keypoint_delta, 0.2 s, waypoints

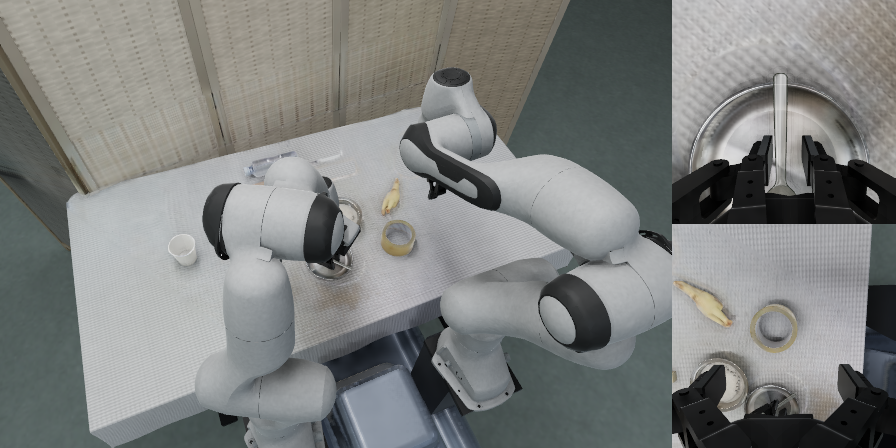R 218 903 734, 0 100 4, 35 4 -94, 85. L -6 1199 680, 11 99 -8, -49 -1 -87, 24. Camera 1222, 0 83 56, 100 0 0

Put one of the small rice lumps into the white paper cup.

L498496505498500498502500506
